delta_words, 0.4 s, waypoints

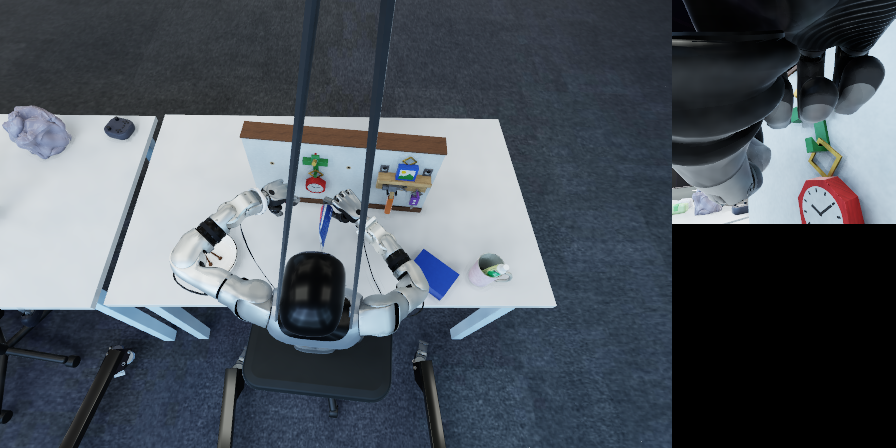R -9 879 545, -87 49 10, -38 -78 49, 16, tips -41 78 127, -38 108 127, -32 75 77, -47 78 73, -57 81 60. L -124 849 518, 13 99 -5, 75 -7 65, 36, tips 12 73 133, 10 122 131, 14 81 76, 29 84 75, 42 84 66. Camera 1057, 2 88 48, 100 -2 0

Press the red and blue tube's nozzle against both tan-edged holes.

R close 16t500499501i500499500l500500500 L right 55 up 44 near 17 cw 13 tipright 4 open 4t500500500i500500500
